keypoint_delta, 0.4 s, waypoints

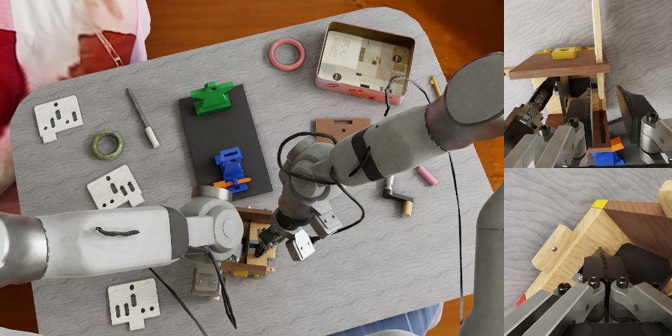R 11 1197 227, -39 88 -29, -69 -48 -54, 0. L -62 1102 212, 1 99 11, -99 0 11, 22. Camera 1254, 0 95 33, 100 0 0

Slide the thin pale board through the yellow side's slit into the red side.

R504506500504501501503502501 L501521504495500495504500495
